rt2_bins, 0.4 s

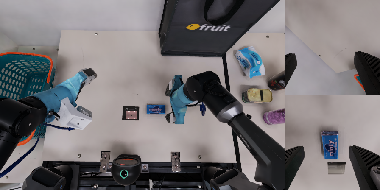R 260 -112 233, 1 19 -98, -100 1 -1, 72. L 291 181 346, 51 -18 -84, -55 69 -48, 92. Camera 126 -8 860, 26 -1 -96, 1 -100 1

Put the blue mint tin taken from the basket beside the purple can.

0 126 136 128 132 129 129 57 128 134 130 125 127 134 5
